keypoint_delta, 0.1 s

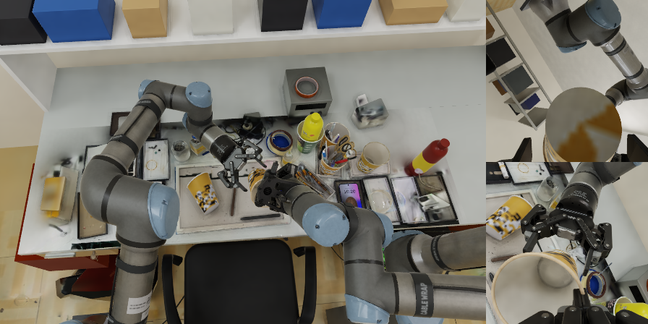R 82 889 356, -25 75 61, 36 -51 78, 3. L 38 962 385, 65 -15 -74, 61 -47 63, 88. Camera 1220, 0 91 42, 100 0 0

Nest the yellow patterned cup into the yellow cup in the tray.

R538459468500498504496503497 L499465500500500500500501500
